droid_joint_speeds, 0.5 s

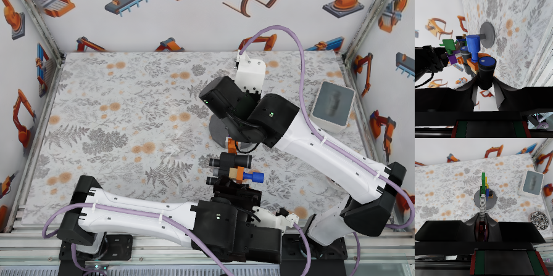R joints 57 86 96 -63 49 47, 280 -88 308, 85 -9 -52, -12 -99 -3, 15. L joints -99 105 105 -77 -56 8, 85 -51 264, 78 -26 -57, -59 3 -81, 37. Camera -177 -3 948, 50 -1 -87, 0 -100 1

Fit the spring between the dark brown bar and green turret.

[0.00, 0.00, 0.00, 0.01, 0.01, 0.00, 1.00, 0.00, 0.00, 0.00, 0.00, 0.00, 0.00, 1.00]
